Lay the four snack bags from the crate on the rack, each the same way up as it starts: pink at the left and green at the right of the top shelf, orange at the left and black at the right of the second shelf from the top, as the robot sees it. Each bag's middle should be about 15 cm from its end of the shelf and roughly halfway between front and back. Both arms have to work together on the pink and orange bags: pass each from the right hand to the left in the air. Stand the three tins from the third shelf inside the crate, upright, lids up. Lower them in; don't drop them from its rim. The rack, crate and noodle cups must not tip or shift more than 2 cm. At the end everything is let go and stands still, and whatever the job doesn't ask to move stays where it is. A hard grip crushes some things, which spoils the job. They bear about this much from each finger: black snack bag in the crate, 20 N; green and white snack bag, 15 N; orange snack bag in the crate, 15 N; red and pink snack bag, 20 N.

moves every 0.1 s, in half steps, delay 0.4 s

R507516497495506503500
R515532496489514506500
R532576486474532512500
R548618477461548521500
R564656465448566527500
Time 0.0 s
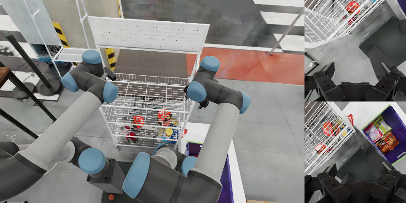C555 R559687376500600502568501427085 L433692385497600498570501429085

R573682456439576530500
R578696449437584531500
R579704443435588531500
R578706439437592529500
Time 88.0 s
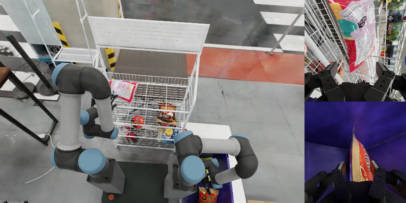C555 R634901288540560431482431430049 L441742418554540574524409533075

R502502502502500500494
R502502502502500500494
R502500502500500500494
hold
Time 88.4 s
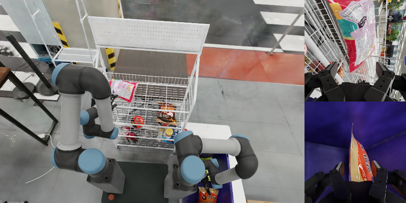C555 R634901288540560431482431430055 L441742418554540574524409533075

hold
hold
hold
hold
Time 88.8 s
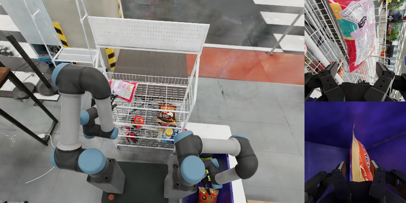C555 R634901288540561431482432429049 L441742418554540574524409533075

hold
R500498498500500500506
R499498496500500500506
R500500498500500500496
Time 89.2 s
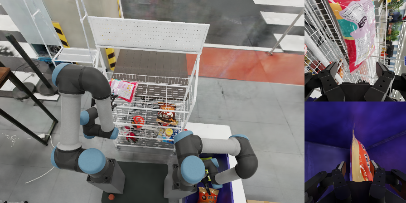C555 R634901288539560431482431430049 L441742418554540574524409533075

R500502500
hold
R502502502500500500493
hold
hold
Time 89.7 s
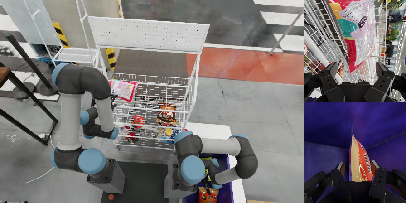C555 R634901288540560431482431430054 L441742418554540574524409533075

hold
hold
hold
hold
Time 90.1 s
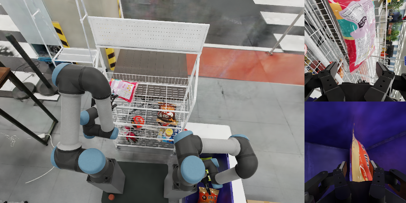C555 R635901288540560431481431430046 L441742418554540574524409533075

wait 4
R498498498500500500506
R499496496500500500506
R498498498
R500500500
R502500502500500500496
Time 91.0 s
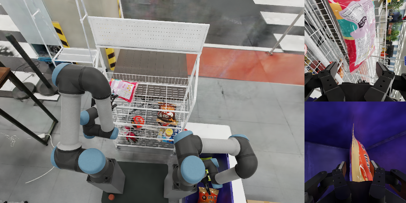C555 R634901288540560431482431430048 L441742418554540574524409533075

R502500502500500500493
R502500500500500500493
R502500500500500500493
hold
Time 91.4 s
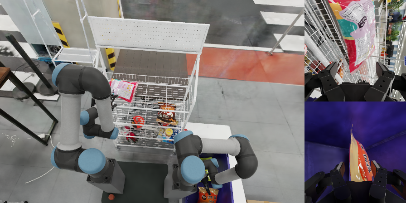C555 R634901288540560431482431430054 L441742418554540574524409533075

hold
hold
hold
R500498498500500500506
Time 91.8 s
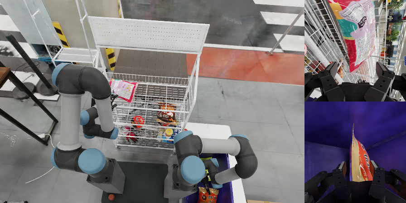C555 R634902288540560431482431430047 L441742418554540574524409533075

R499496496500500500506
R500498498
R500500500
R502500502500500500496
R502500502500500500493
R502500502500500500493
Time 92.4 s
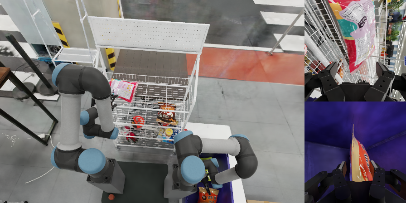C555 R634902288540560431482431430049 L441742418554540574524409533075

R502500502500500500493
hold
hold
hold
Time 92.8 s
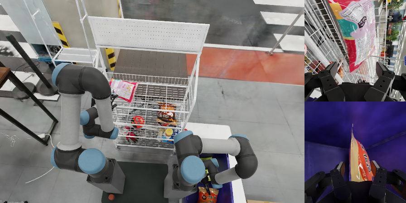C555 R634902288539560431482431430051 L441742418554540574524409533075

hold
hold
R498486502
R497470504
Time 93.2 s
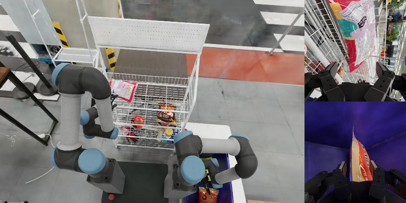C555 R634902288539560431482431430046 L441742418554540574524409533075

R495446507
R494424511
R494424511
R496430512
R497450508
R499466506
R500480502
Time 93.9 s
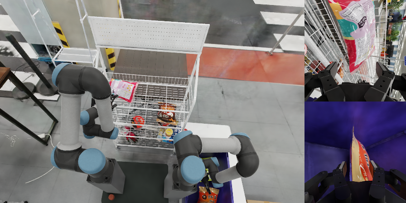C555 R634898289539560431482431430046 L441742418554540574524409533075

R502488502
R502492500
R502494500
R502496500
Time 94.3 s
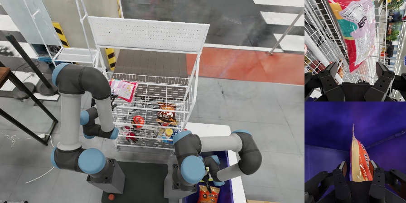C555 R633890290539560431482431430046 L441742418554540574524409533075

hold
hold
hold
hold
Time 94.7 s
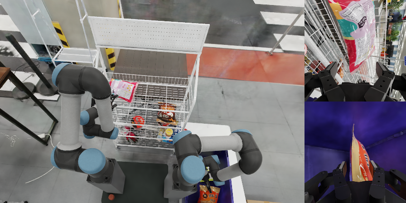C555 R633889291539560431482431430046 L441742418554540574524409533075

hold
R499494506508504499500 L511498492498504498510
R500488514516508500500 L525498481497508495510
R499470534536524499500 L561498454494522489510
R498452552553538500500 L595498431488534484510
R496422568565556499500 L630506412484546484500
R494396582571572500500 L656514399482556485500
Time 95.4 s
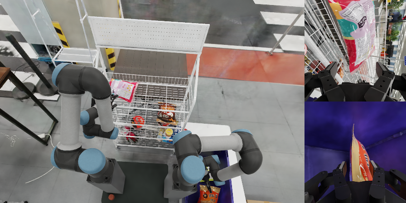C555 R633889291539561431481432429046 L441742417554540574524409533075

R500362587560580503500 L673526396485564490500
R503336587550586505500 L683534395489570494500
R514314585533582507500 L687542398494574497500
R523302580519578509500 L688548402500574500500
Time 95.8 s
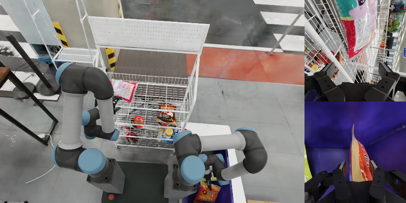C555 R633884296531573439471446421046 L451742411565540565523409533085

R529296579509574509500 L690552404506574501500
R531292577501570510500 L689556406510574501500
R527290579494568513500 L690558404514572500500
R523290580489566517500 L690558404516570498500
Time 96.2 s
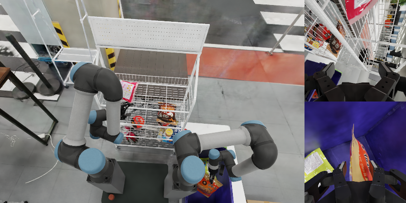C555 R634866306511586450445463425046 L473745399581540543529409531085

R500294585486564526500 L685558406519566497500
R479298590483562536500 L683558405521562495500
R440314596482554552500 L666552417519554495500
R406328602480548566500 L648548427517544494500
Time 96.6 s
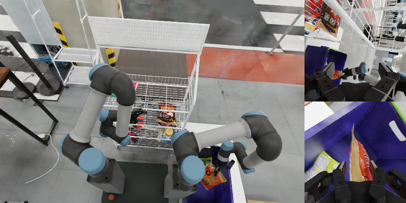C555 R637841315492587451427461443046 L496751388590540518537409517085

R378348606482540582500 L615538444513532496500
R357362609484534595500 L587530458508522497500
R345376609486528607500 L556520474504514499500
R339386610489522616500 L533514485502508498500
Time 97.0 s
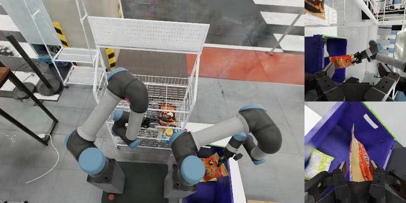C555 R634818326467581451422447466046 L517758377593537497537407500085

R341394608493520620500 L517508492
R345400609495518620500 L509506495
R365414598494518610500 L504504499
R384426588494518600500
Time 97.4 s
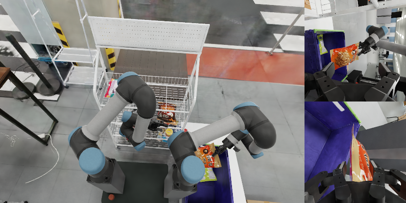C555 R618800338434559453444420480046 L529761371592536488535407492085

R413446568493516578500
R436462551493512560500
R459478534495508538500
R475488521497506524500
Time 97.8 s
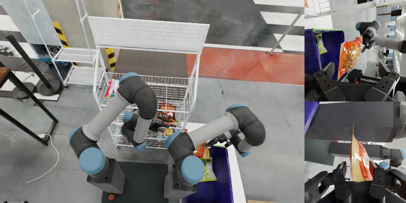C555 R599788351411518458487402485046 L530762371592536487535407491085

R484496510498504512500
R491500505499502506500
R494502501
R496502501
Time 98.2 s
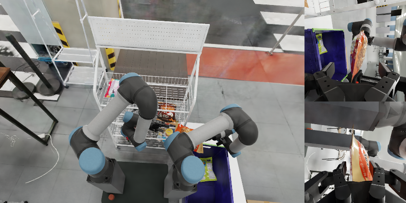C555 R591782358408493463513402487046 L530762371592536487535407491085

R496502501
hold
hold
hold
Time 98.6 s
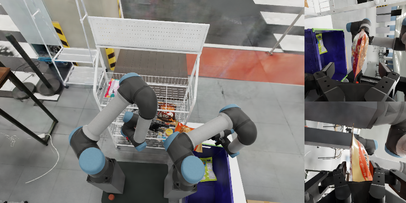C555 R590781359407490463516402488046 L530762371592536487535407491085

hold
hold
hold
L513504492502498502500
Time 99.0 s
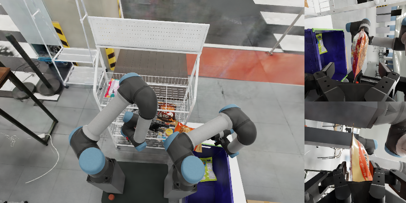C555 R589782359407489464517402488046 L530762371592536487535407491085

L528508486504496503500
L554518476504492503500
L573526468506490503500
L585532470504490501500
L591534475504492501500
L594536481
L593538485
L582534490
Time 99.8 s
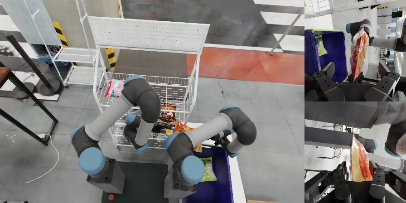C555 R589782359407489464517402488046 L534763369592537489536407491085

L570530492
L549522495500500500466
L531516496500500500466
L518510499500500500466
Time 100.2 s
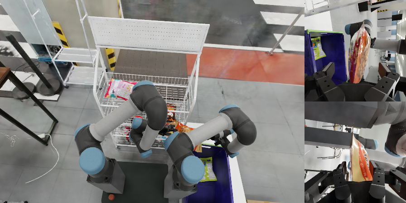C555 R589782359407489464517402488046 L547768366593537493536407490085

L510508499
L506506499498500502477
L502504498498500502491
hold
